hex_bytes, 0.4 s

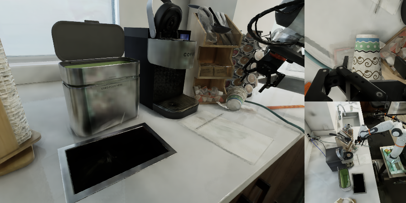R 432 202 640, -38 92 8, -83 -38 42, 83. Camera 319, 2 41 91, 100 -5 0

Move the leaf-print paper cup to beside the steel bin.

7F77FE8BB7EE7FF80A0F0
